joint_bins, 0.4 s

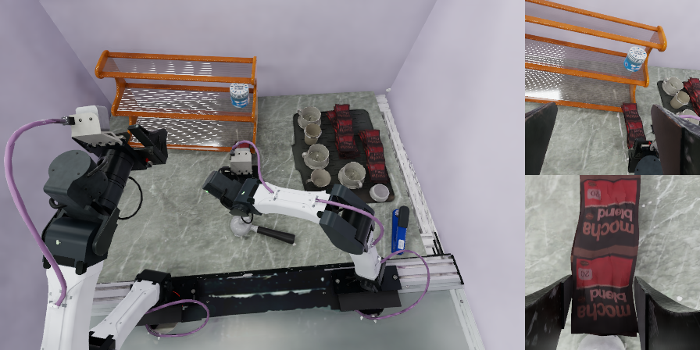R joints 61 117 86 -30 45 50, 313 57 98, 79 -3 -61, -4 -100 0, 57. L joints -14 51 79 -33 -5 -13, 276 245 443, 99 -15 -8, -13 -96 24, 88. Camera -100 17 957, 45 -3 -89, -7 -100 0

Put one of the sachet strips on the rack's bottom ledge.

133 154 168 110 131 137 112 128 128 128 128 128 128 255
